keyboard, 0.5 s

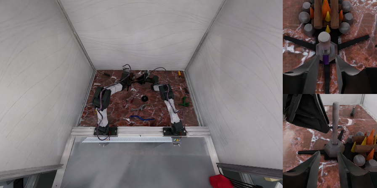R -35 866 691, -98 -17 8, 8 0 100, 29. L -133 860 689, 5 50 86, 100 -2 -5, 25. Camera 964, 1 86 51, 100 -1 0

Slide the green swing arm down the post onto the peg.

L> a1
